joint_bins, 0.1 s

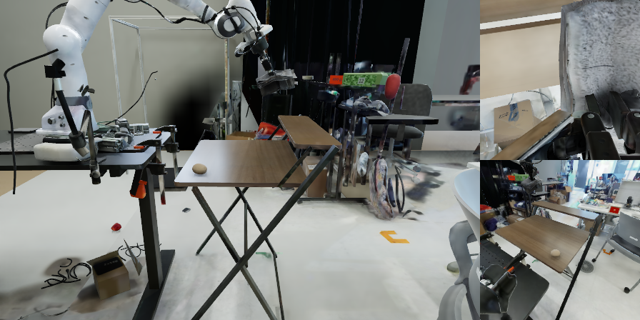R joints 19 36 -2 -87 6 150 16, 786 248 333, 43 18 -88, 1 98 21, 16. Camera 697 -1203 357, -4 96 -28, 100 4 0

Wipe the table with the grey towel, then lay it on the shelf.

124 141 129 147 127 126 125 0
